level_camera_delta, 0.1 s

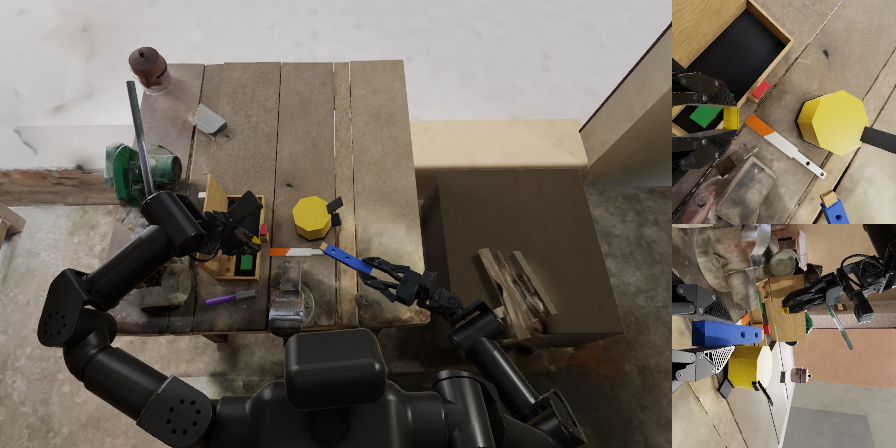R 72 1116 367, -86 16 48, 48 0 87, 28. L -232 1101 430, 26 94 24, 62 2 -78, 27. Camera 1265, 0 91 41, 100 0 0

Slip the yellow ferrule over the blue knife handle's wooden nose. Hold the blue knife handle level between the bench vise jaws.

R482487498500481499472 L516490472500519503473
